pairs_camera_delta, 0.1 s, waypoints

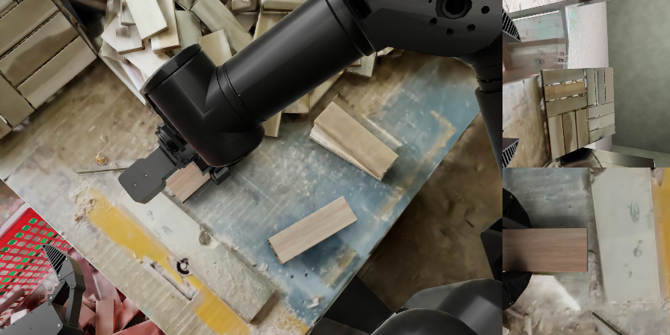R -78 -7 828, 0 24 97, -67 -72 18, 47. L -325 124 639, -53 -72 45, 83 -54 13, 94. Camera 825, 0 -25 -97

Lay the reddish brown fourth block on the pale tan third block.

R: position x=+4 y=-1 z=-17 rotation rx=-0.1 ry=-0.1 rz=+0.3 grip=-45
